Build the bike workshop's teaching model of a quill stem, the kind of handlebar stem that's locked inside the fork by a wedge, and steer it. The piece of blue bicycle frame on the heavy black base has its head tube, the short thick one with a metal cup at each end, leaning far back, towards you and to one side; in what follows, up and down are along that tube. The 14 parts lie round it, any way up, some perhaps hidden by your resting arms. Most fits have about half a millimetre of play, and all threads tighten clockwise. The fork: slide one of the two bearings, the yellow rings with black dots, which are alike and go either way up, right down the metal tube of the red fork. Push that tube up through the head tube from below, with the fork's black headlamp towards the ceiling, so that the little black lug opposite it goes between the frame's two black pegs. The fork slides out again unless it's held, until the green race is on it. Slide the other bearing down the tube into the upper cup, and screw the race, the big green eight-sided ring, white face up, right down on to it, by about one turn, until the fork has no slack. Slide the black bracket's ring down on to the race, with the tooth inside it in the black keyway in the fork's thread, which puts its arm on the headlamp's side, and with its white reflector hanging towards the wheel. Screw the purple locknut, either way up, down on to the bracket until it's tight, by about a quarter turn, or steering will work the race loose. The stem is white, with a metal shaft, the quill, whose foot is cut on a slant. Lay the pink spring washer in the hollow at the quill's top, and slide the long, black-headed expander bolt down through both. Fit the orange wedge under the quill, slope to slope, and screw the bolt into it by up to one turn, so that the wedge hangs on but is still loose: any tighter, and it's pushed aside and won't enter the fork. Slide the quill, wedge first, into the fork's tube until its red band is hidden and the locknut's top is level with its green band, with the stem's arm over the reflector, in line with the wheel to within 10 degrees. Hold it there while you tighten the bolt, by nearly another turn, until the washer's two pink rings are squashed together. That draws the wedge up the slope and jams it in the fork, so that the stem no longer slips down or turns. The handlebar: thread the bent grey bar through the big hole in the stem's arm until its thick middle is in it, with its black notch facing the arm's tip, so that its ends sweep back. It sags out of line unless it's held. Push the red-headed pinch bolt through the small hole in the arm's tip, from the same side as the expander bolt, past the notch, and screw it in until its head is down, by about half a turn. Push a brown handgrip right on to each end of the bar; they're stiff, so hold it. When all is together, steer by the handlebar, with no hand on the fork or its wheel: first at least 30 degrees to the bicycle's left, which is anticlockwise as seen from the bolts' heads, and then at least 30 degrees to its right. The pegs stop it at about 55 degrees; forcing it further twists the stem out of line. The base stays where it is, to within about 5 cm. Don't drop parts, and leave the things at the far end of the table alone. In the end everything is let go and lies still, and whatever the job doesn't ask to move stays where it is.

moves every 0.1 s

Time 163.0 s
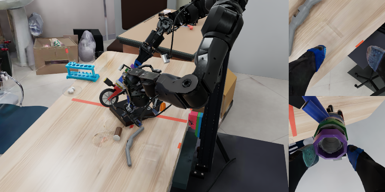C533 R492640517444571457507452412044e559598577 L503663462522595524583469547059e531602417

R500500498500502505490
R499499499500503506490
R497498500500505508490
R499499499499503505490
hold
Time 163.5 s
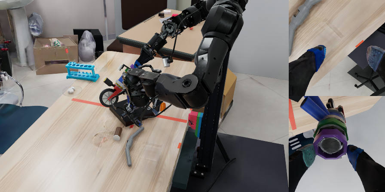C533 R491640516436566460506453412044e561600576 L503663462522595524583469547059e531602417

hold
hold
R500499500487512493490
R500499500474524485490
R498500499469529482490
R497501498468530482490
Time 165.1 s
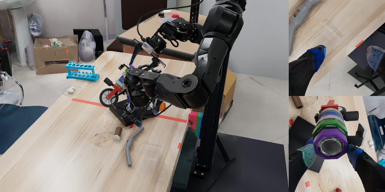C533 R488639516434563459426454548044e571620560 L503663462522595524583469547059e531602417

R499495498483515491490
R499495498482516491490
R498495497481516492490
R496496497482516492490
R500500500500500500490
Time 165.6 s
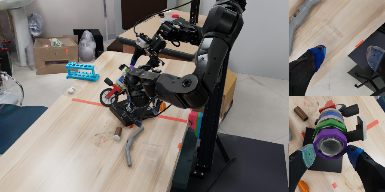C533 R488639517434563460435479573044e572622556 L503663462522595524583469547059e531602417

R500500500500500500490
hold
hold
hold
hold
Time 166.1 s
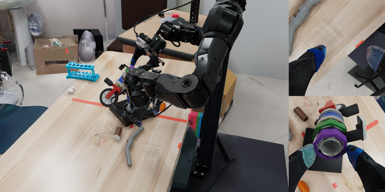C533 R488639517434563460435479573044e572622556 L503663462522595524583469547059e531602417

R499499499493506496490
R500499499487513492490
R500500500500500500490
R500500500500500500460
R500500499498501499460
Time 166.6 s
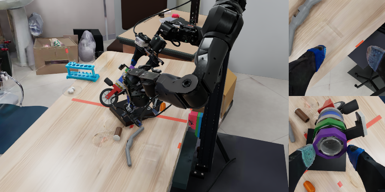C533 R488639517435564460439486578045e572622555 L503663462522595524583469547059e531602417

R500499499498502499460
hold
hold
R500500500500500500514
R500500500500500500512
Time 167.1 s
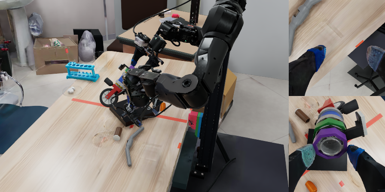C533 R488639517435565460440487579050e572622555 L503663462522595524583469547059e531602417

R510490506500500500510
R520481512
R513485511
R504494505
hold
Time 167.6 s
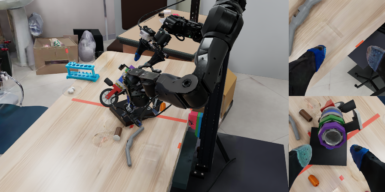C533 R492634519434563460439487579055e575621557 L503663462522595524583469547059e531602417

R500501502
R501501502
R501501501
R509511507505496496472
R518520513509492493472
R528531519514488489483
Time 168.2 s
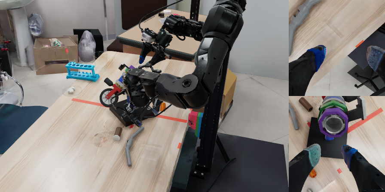C533 R495637522439568460435485575030e576620560 L503663462522595524583469547059e531602417

R534538523517485486500
R538541525518484484500
R537541525518485484500
R538541525518484485500e502482521
R538541525518484485500e500482520
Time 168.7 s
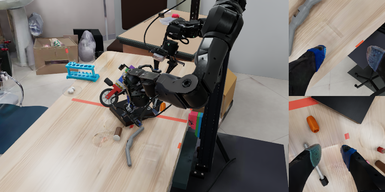C533 R515659533472593474412487546028e580613569 L503663462522595524583469547059e531602417

R537540528518484485500
R536539526518484485500
R533534523516486486500
R529529519513488488500e492494505
R519521514510491492500e491494506
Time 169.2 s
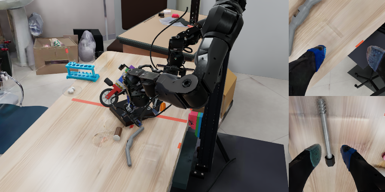C533 R530676543497600495402498522028e579610572 L503663462522595524583469547059e531602417

R513515512507494494500
R506507506503497498500
R502502503
hold
hold
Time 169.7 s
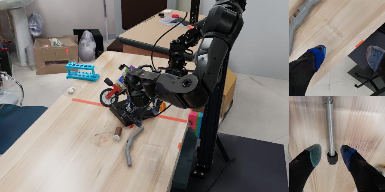C533 R534680546501600501402501517028e577609573 L503663462522595524583469547059e531602417

R501509500501499501500
R501516499
R503517498501499501500
R502510498e492497503
R502508499e490495504
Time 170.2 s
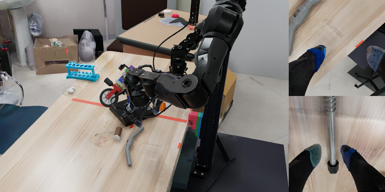C533 R534685545499600502401499516028e576610572 L503663462522595524583469547059e531602417

R499508502
R498508504
R499508501
R499507500
R499507500
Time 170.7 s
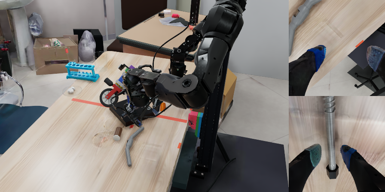C533 R534689546499600503401499516028e574610572 L503663462522595524583469547059e531602417

R500507500
R500504500500500500473
R500501500500500500473
R500500500500500500486
R500501499500500500490
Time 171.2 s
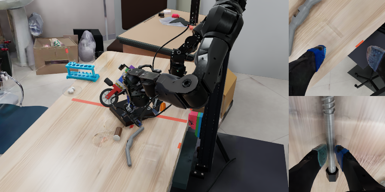C533 R534690546499600503401499516011e574610572 L503663462522595524583469547059e531602417

R500500500500500500490
R500500499500500500490
R500500500
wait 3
R498485500499502500490
R496470500497504499490
R486464501491511500490
R479467503487517500490
R477472506485520500490e493482513
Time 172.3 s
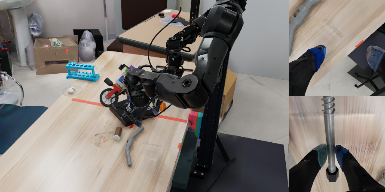C533 R530677545502599486406506534011e575606575 L503663462522595524583469547059e531602417

R476476506484521499490e492482512 Le496493497
R477479509485522498490 Le496492497
R477480507485522498490
R477479506484522499490
R476478506484522499490
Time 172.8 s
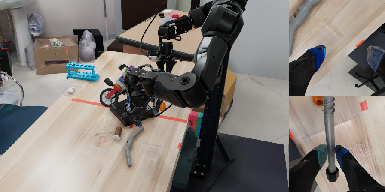C533 R518666547495591458426525562011e572601579 L503663462522595524583469546059e530601416

R477478507484522498490
R477478507484522498490
R477479507484523498490
R478479507484523498490
R478478507484522498490
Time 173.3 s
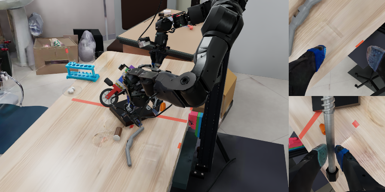C533 R508657549480577439452547574011e571600579 L503663462522595524583469547059e530600416

R477478507484522498490 Le497495498
R477478503482523499490 Le497494498
R478478502481523499490
R478477504481523499490
R477477504481523499490
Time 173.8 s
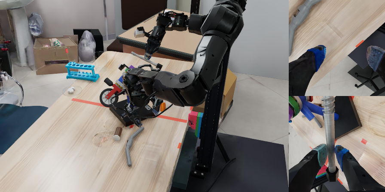C533 R497646553455557431487572568011e572613569 L503663462522595524583469547059e529599416

R478478504482522498490 L496490518508501508479
R479478504482522498490 L491479536516502515479
R479477504482522499490 L491471546519504519488
R479477503483522500490 L491470547519504520500
R478476504483522500490 L491469549520504521500
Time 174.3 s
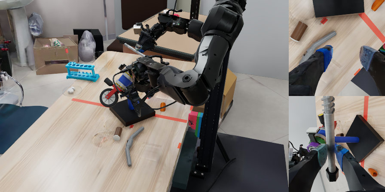C533 R488638556434542437513588545011e571618562 L498653479499588547590480538039e531598414

R479476504483522499490e492513474 L492470549520504521500
R479476504483522499490e489513470 L493469551521504520500
R479475504482522500490 L493469551521504519500
R480476505483521500490 L492468550521504519500
R481477505484520500490 L493469550521504519500
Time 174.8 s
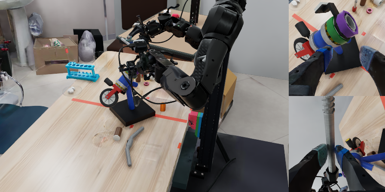C533 R477628558413528459529596505011e566624548 L490636506472557577595507530039e531606420

R489485503491512500490e485503474 L493469550521504520500
R497492501498504501490e487501481 L493470550520504519500e499527531
R499494503 L493474544518503517500e499524531
R500495502 L494476538516503514500
R500496501 L496485527511503510500
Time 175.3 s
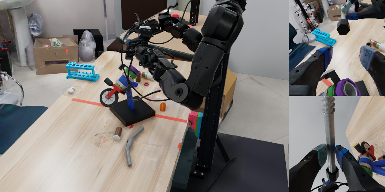C533 R476626558410527464529596498011e563625542 L486623527464520591591527531039e530616433

R500497501e494499494 L498489520507502507500
R500498501e494499495 L500495511503501504500
R499497501 L501498505
hold
L501500502
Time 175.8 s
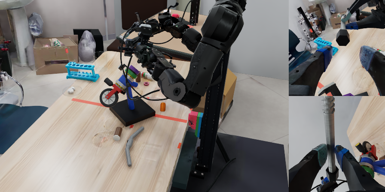C533 R476625558410526464528596497011e562624540 L485621530463514592590529531039e529618436

L502499502
L502499502
L501499502
hold
hold
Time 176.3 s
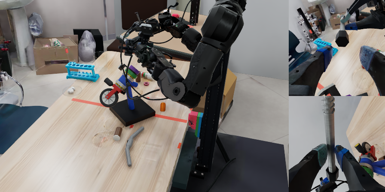C533 R476625558410526465529596498011e562624540 L485621531464514592590530531039e529618436

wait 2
L496501506501501499500
L493502510501502499500
L492502511
L495502507
L497501506
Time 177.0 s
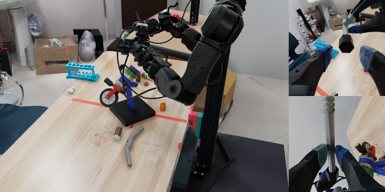C533 R476625558410526465529596498011e561624540 L482621534465513593591529530039e527618440

L498501507
L499501508
L499502507
L499502505
L499501504
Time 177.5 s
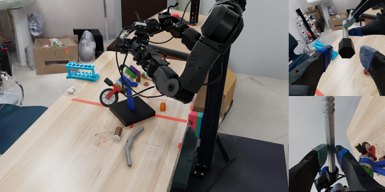C533 R476625558410526465529596498011e561624540 L481622538465513593591529530039e526619443

L499501505
L499501503500501500461
L500500501500501500461
L500500500500501500476
L500500500500500500477
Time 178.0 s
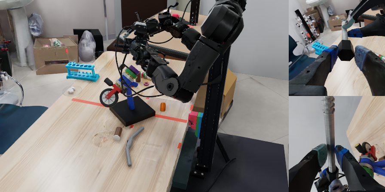C533 R476625558410526465528596498011e561624540 L481622539466513593591529529024e525619444

L500500500500500500477
L500500500500500500477
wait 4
R500500500500499500516
R500500500500500500516
R505499502500500500513
R510499505
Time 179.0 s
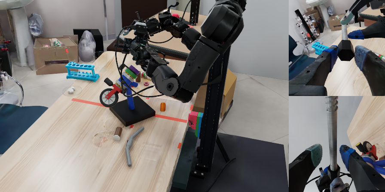C533 R477624558410525464528596498025e562624540 L481622539466513593591529529024e525619444

R511498506
R509499505
R508499504
R508500504
R508500504
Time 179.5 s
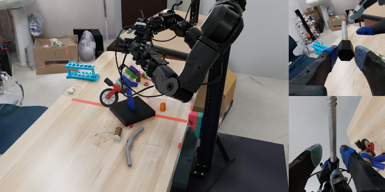C533 R480623560410525464528596498026e564625541 L481622539466513593591529529024e525619444

R507500504
R505500503
R502500502
hold
hold
hold
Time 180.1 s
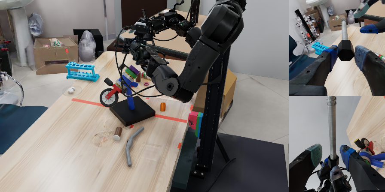C533 R482623561410525464528596498026e566625542 L481622539466513593591529529024e525619444

R504511502506500498516
R508521504513500496516
R513533505520500493509
R514539506525500491500
R516542506526500490500
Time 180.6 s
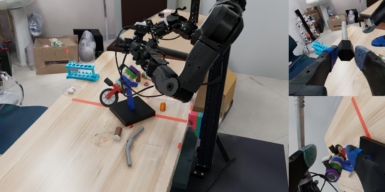C533 R487633564413541473535591522041e571626542 L481622539466513593591529529024e525619444

R516541505526500491500
R516541505526500491500
R516541505526500491500
R516541505526499491500
R516541504526499491500e521498499
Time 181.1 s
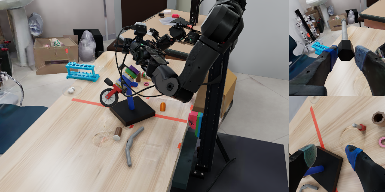C533 R495653568421561502549561562041e583627540 L481622539466513593591529529024e525619444

R516541504525500491500e519498500
R518544504525500489500
R518544504525500489500
R517543503525499490500
R515539501521499491500
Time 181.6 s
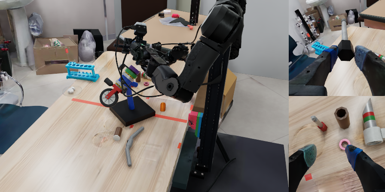C533 R502672571431564533556518581041e588626538 L481622539466513593591529529024e525619444

R514535501518500492500
R510525501513500494500
R507518499509499496500
R501507500505500499500
R500504498
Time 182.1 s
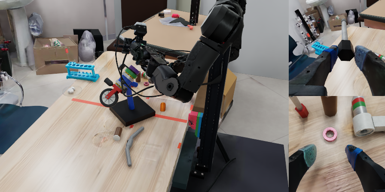C533 R506681572436562545557499582041e587627536 L481622539466513593591529529024e525619444

R498501498e500500505
Re500500505
hold
hold
hold
